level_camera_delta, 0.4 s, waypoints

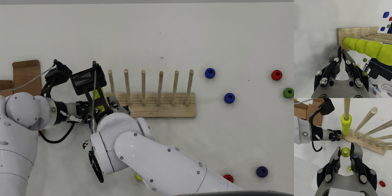R -96 890 300, -23 81 54, 92 0 39, 28. L -146 1034 344, 62 74 26, 77 -64 -1, 0. Camera 1052, 0 94 35, 100 0 0

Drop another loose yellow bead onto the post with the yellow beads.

R477429550501500500489 L500500500
